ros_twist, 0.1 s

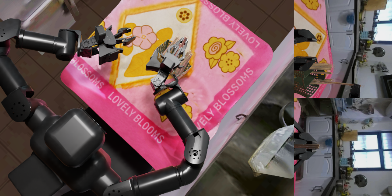R 619 -9 338, 99 17 4, 17 -98 -4, 9. L 519 210 237, 90 -37 -21, -37 -93 4, 36. Camera 196 -193 1473, 12 12 -99, 68 -74 0

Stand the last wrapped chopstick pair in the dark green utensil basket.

right_twist: {linear: {x: 0.026, y: 0.010, z: 0.003}, angular: {x: 0.00, y: 0.00, z: 0.00}}
right_gripper: {position: 0.000}
left_twist: {linear: {x: 0.000, y: 0.000, z: 0.000}, angular: {x: 0.00, y: 0.00, z: 0.00}}
left_gripper: {position: 0.036}
